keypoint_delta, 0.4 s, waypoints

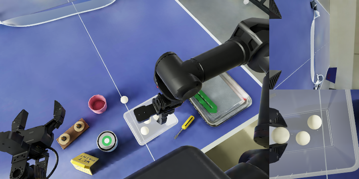R 109 693 195, -1 100 1, -39 -2 92, 39. L -347 524 195, -28 28 92, 95 -3 30, 108. Camera 756, 0 90 43, 100 0 0

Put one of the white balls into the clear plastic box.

R502528498508499486498500510
